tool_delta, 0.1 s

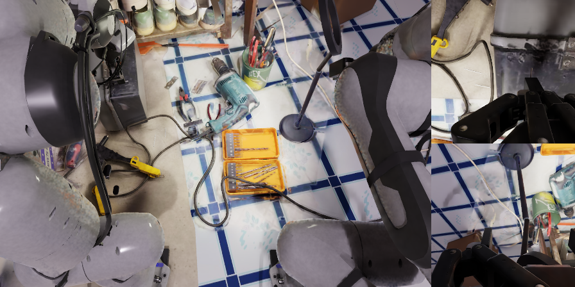R 298 503 447, 0 86 51, -100 0 1, 89. L -296 708 620, -1 100 -1, -23 1 97, 2. Camera 919, -1 87 49, 100 1 0

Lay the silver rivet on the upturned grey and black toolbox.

L498505509499498503498
